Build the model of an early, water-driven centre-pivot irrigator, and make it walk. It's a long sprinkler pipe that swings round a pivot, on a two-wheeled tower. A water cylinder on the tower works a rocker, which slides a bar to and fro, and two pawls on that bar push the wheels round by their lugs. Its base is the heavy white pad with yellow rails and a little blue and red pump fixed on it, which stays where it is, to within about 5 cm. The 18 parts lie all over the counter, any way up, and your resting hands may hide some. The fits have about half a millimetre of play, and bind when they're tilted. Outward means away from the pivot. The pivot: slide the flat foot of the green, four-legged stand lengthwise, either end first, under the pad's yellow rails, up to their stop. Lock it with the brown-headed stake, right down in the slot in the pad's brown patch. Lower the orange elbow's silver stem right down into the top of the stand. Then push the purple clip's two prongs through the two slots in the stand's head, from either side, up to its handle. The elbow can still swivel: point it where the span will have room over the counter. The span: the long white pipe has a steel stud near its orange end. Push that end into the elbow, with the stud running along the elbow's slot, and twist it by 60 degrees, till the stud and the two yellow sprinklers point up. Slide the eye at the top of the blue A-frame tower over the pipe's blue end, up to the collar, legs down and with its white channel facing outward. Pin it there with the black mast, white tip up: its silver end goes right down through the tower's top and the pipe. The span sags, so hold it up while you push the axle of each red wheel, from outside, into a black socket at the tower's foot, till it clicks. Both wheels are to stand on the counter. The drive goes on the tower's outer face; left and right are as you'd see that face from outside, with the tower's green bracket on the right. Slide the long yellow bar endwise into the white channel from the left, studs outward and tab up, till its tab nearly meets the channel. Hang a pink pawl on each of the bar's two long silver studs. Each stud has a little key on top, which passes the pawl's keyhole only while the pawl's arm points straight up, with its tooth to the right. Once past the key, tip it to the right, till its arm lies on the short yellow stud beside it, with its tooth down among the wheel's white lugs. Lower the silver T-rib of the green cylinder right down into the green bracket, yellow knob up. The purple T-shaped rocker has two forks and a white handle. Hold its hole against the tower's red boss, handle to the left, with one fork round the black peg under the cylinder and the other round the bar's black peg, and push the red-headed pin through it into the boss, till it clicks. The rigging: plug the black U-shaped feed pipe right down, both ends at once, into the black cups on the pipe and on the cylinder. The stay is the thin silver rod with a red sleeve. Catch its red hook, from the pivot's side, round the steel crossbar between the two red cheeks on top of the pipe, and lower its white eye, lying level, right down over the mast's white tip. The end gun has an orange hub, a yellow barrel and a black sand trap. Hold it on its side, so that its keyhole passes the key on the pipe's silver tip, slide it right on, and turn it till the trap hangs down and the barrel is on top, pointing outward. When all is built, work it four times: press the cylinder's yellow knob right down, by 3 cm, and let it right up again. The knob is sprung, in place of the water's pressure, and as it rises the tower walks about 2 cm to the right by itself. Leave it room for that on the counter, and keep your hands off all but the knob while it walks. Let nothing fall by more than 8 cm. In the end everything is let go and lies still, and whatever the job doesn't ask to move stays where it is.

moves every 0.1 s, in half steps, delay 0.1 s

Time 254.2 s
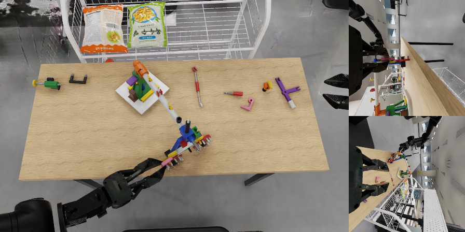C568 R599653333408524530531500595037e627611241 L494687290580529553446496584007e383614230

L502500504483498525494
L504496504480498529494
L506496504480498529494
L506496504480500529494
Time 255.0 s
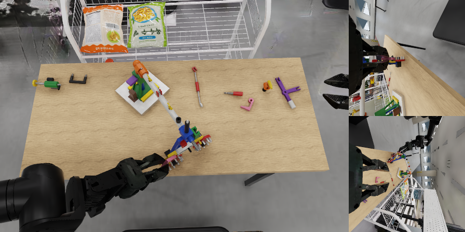C568 R599653333408524530531500595037e627611241 L496688291559570540444500583007e385605242

L505498510482502529494
L505498510482500529494
L503498512482500529494e564494574
L503498512491500516494e538500540
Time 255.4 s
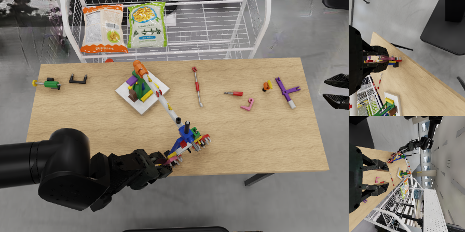C568 R599653333408524530531500595037e627611241 L497689291544585529444501583007e394603257

L503498514
hold
hold
hold
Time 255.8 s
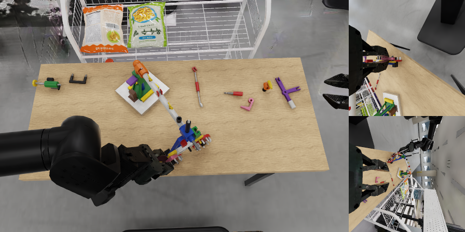C568 R599653333408524530531500595037e627611241 L497688292538589526444500583007e399603262

L500500500500500500525
L500500500500500500525
L500500500500500500520
L500500500500500500508
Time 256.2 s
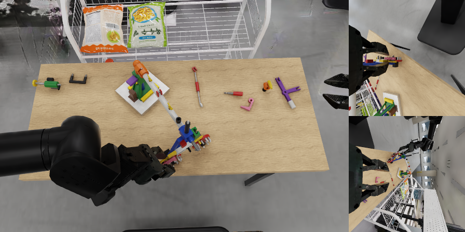C568 R599653333408524530531500595037e627611241 L497688292538589526444500583024e399603262

hold
hold
hold
hold
R480510507486494493489 L494488496
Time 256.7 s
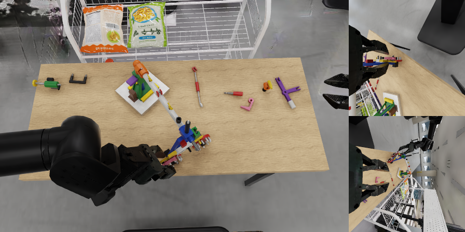C568 R599653333408524530531500595037e627611241 L497688292538589526444500583031e399602261

R459520514473488488489 L488478491
R447516519471486488492 L485462489
R449518515469486488500 L483452487
R455520512473486486500 L470446494496496492500
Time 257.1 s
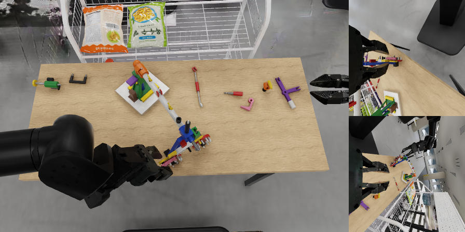C568 R591658335408536516524517596027e625609247 L494683290538589525443501582031e396600259

R460526508475488485500 L460444498493492484500
R474518505483494489500 L468460502497492488500
R478516503489494487500 L471494520497494488500
R478526499487494481500 L464518538495494484500
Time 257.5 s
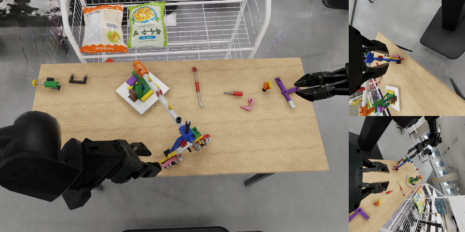C568 R585662337412547503519529594027e620608255 L488675291545586524440509580031e387595250

R468526498487492481500 L449528549493488486500
R472526494487490481500 L448518543493490486500
R474528495487490481500 L442508543493490486500
R474528495489492481500 L440504543493488486500
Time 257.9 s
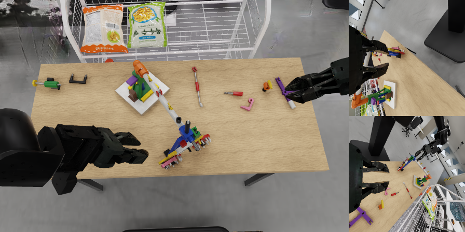C568 R580668336420559493519536592027e618606258 L479678300554581523438520576031e383596242

R482516497493496488500 L464504526496492492500
R484516497495496488500 L463500524496494492500
R482526497495494480500 L452494529493494486500
R474530495495492478500 L432496542493488486500
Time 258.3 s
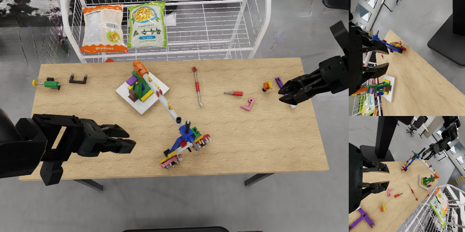C568 R577673335428568488520538590027e616605261 L470677306560577523437528572031e381595237

R482516497499496488500 L461498526496492492500
R486520497499496486500 L461496524498494492500
R486530497499496478500 L452490529499494486500
R476530499499494476500 L432492540501490484500e493508478
